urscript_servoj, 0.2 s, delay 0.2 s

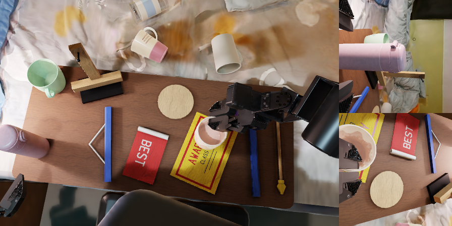R joints -55 -57 78 -118 -32 36 34, 365 -78 160, 3 58 -81, 100 -3 2, 5. L joints 57 30 15 -82 49 -53 -42, 181 445 182, 96 -26 -13, -26 -97 0, 82. Camera 164 24 925, 26 3 -97, 10 -99 0
servoj([-0.9527, -0.9997, 1.3574, -2.0523, -0.5555, 0.6369, 0.6000]) # right
rq_move(239) # right
servoj([1.0003, 0.5178, 0.2670, -1.4372, 0.8564, -0.9179, -0.7376]) # left
rq_move(0) # left

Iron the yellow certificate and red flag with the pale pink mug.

servoj([-0.9406, -1.0593, 1.3663, -2.0668, -0.5467, 0.6072, 0.6150]) # right
rq_move(255) # right
rq_move(1) # left
